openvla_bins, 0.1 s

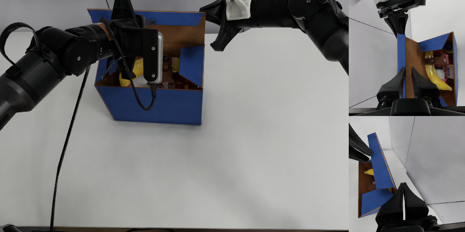R 65 -212 686, -69 -19 70, 44 -87 20, 0. L -50 -171 654, 49 -36 80, 0 91 41, 17. Camera 851, -5 -40 -92

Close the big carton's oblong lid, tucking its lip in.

127 134 125 125 134 129 0 128 134 128 126 128 128 42
